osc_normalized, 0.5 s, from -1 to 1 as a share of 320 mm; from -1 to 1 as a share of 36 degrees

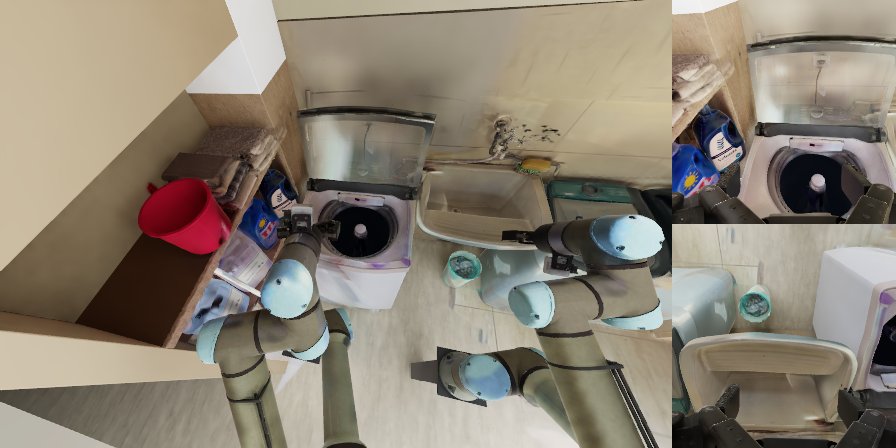R 368 -363 407, 46 1 -89, -1 100 0, 87. L 258 230 557, 80 19 -57, 17 -98 -9, 88. Camera -57 42 1073, 50 20 -84, 21 -97 -10

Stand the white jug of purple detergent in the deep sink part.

[0.000, 0.000, 0.000, 0.000, 0.000, 0.000, -1.00, 0.004, 0.118, 0.142, -0.151, 0.114, 0.351, -1.00]
